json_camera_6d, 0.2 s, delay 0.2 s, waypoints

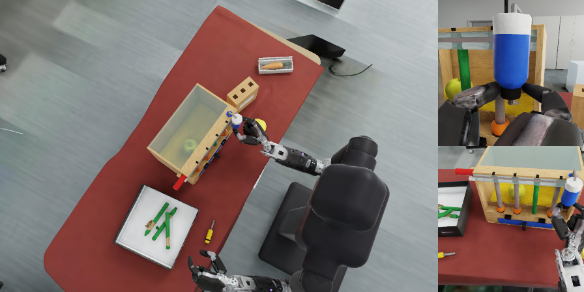R 67 -81 1307, -94 -33 -4, 32 -92 22, 26, tips 19 13 141, 21 65 145, 4 36 87, -12 31 84, -31 30 83. L -75 365 1111, -55 -73 40, -78 30 -54, 35, tips 14 15 141, 13 74 147, 15 37 84, 30 31 80, 47 27 75. Camera 1409, 0 -23 -97
{"right": {"position": [0.067, -0.081, 1.307], "rotation": [0.106, -0.196, -0.975, 0.317, -0.922, 0.220], "gripper": 0.026, "thumb": [0.019, 0.013, 0.141], "index": [0.021, 0.065, 0.145], "middle": [0.004, 0.036, 0.087], "ring": [-0.012, 0.031, 0.084], "little": [-0.031, 0.030, 0.083]}, "left": {"position": [-0.075, 0.365, 1.111], "rotation": [-0.278, 0.612, 0.741, -0.784, 0.301, -0.543], "gripper": 0.035, "thumb": [0.014, 0.015, 0.141], "index": [0.013, 0.074, 0.147], "middle": [0.015, 0.037, 0.084], "ring": [0.030, 0.031, 0.080], "little": [0.047, 0.027, 0.075]}}

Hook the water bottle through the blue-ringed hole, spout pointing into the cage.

{"right": {"position": [0.067, -0.080, 1.319], "rotation": [0.102, -0.178, -0.979, 0.317, -0.927, 0.201], "gripper": 0.000, "thumb": [0.019, 0.013, 0.141], "index": [0.021, 0.065, 0.145], "middle": [0.004, 0.036, 0.087], "ring": [-0.012, 0.031, 0.084], "little": [-0.031, 0.030, 0.083]}, "left": {"position": [-0.075, 0.365, 1.112], "rotation": [-0.291, 0.612, 0.736, -0.782, 0.291, -0.551], "gripper": 0.042, "thumb": [0.014, 0.016, 0.140], "index": [0.013, 0.073, 0.146], "middle": [0.015, 0.037, 0.084], "ring": [0.030, 0.031, 0.080], "little": [0.047, 0.027, 0.075]}}
